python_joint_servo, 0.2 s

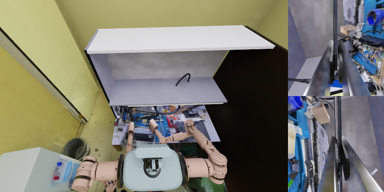R joints -38 91 -18 -85 -39 69 26, 524 4 116, 88 47 -9, 16 -11 98, 4. L joints -73 -97 146 -105 87 53 28, 494 165 139, 98 -4 -17, -17 11 -98, 4. Camera -66 37 1241, 63 -1 -78, -3 -100 -1
right.servo_j([-0.663, 1.583, -0.321, -1.483, -0.676, 1.205, 0.457])
right.gripper.move(0.004)
left.servo_j([-1.275, -1.696, 2.549, -1.833, 1.516, 0.917, 0.481])
left.gripper.move(0.004)

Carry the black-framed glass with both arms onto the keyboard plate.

right.servo_j([-0.663, 1.585, -0.311, -1.446, -0.689, 1.176, 0.490])
right.gripper.move(0.000)
left.servo_j([-1.309, -1.702, 2.543, -1.818, 1.482, 0.923, 0.508])
left.gripper.move(0.000)
